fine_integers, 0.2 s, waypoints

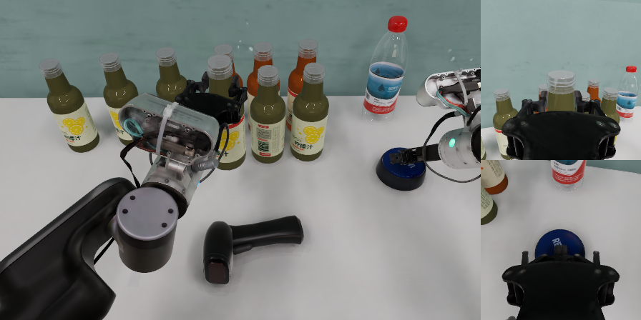R 586 -276 59, 64 7 -77, 11 -99 0, 0. L 582 50 241, 95 -30 1, -30 -95 0, 36. Camera 110 25 588, 68 0 -73, -4 -100 -4
58554,-27552,5919,-29162,-1578,-10556,0,58217,4967,24084,20480,-3218,20630,3628

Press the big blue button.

58565,-27553,5929,-29144,-1575,-10584,0,61485,5283,22468,20717,-2964,20688,0
